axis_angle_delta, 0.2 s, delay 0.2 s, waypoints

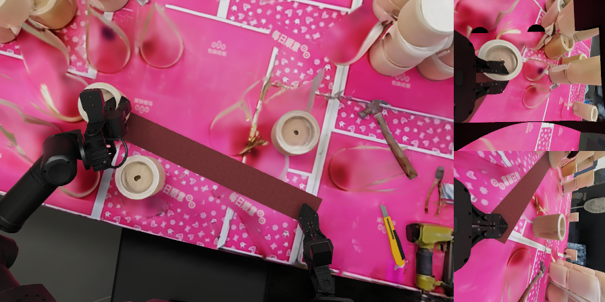R 285 -319 21, 74 26 -62, 34 -94 1, 0. L 499 262 127, 50 14 -85, 28 -96 0, 19. Camera 364 -69 1352, 4 1 -100, 17 -99 0

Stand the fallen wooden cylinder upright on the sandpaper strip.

right position: -0.4 -0.1 -0.7; rotation: 0.00 0.99 -0.13 1.4
left position: 0.1 0.2 0.0; rotation: -0.58 0.09 0.81 0.7; gripper: 4.9
